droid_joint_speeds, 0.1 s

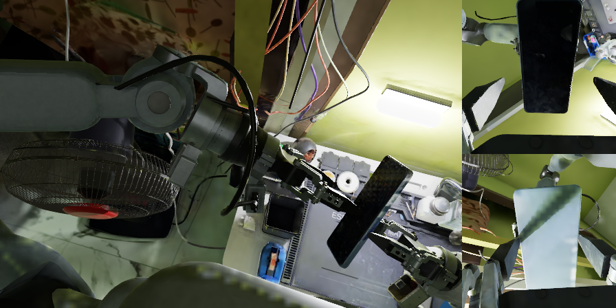R joints -104 -4 25 118 -68 4 74, 248 -116 389, 9 94 33, -51 -24 82, 74. L joints 130 28 -94 -131 35 -27 -8, 271 -82 413, -8 -94 -32, 51 24 -83, 101. Camera 99 31 968, 31 11 -94, 32 -95 0

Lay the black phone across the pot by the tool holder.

[0.00, 0.00, 0.00, 0.00, 0.00, 0.00, 0.00, 0.67, 0.10, 0.24, -0.01, 0.02, -0.01, 0.24, 0.05, 0.00]
